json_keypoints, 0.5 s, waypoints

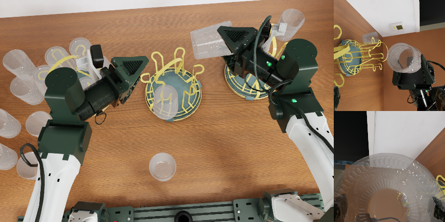R 390 -114 332, 72 68 -11, 0 -17 -99, 77. L 324 88 332, 61 -77 -20, -6 -29 95, 93. Camera 15 32 903, 34 0 -94, -6 -100 -2
{"right": {"points": [303.4, -196.0, 345.2, 390.2, -106.2, 379.5, 390.3, -122.2, 283.8]}, "left": {"points": [251.4, 180.1, 356.1, 321.1, 71.3, 386.1, 327.7, 104.2, 278.7]}}

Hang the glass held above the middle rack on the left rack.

{"right": {"points": [281.7, -136.8, 337.4, 373.0, -58.0, 363.1, 372.6, -59.3, 306.7]}, "left": {"points": [260.1, 173.8, 349.9, 334.8, 74.9, 397.3, 336.5, 87.0, 284.9]}}
